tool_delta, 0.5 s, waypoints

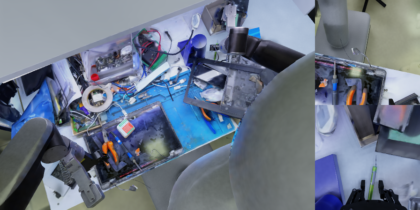R 267 803 497, 3 89 45, 100 0 -6, 28. L -206 721 -9, 19 95 -25, -77 -1 -63, 67. Camera 819, 0 96 28, 100 0 0

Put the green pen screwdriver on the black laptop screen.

R497501508500501500472 L500500500500500500501
